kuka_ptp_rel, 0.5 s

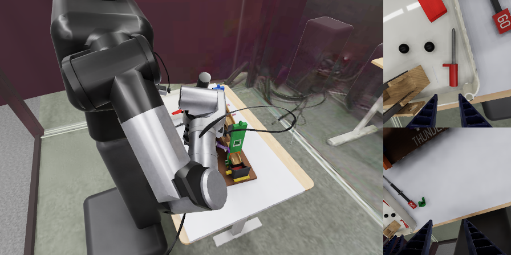R joints -19 -47 41 -137 -48 85 9, 187 -80 171, 6 33 -94, -54 -78 -31, 43. L joints -35 65 -100 -137 6 78 4, 113 248 73, 22 8 -97, -30 -94 -15, 29. Camera -19 -605 821, 26 64 -72, 92 -38 0

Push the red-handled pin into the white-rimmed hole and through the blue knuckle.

L: PTP_REL {A1 2.32, A2 -1.95, A3 0.77, A4 0.73, A5 -1.33, A6 1.57, A7 1.04}
L: GRIP(29.2)
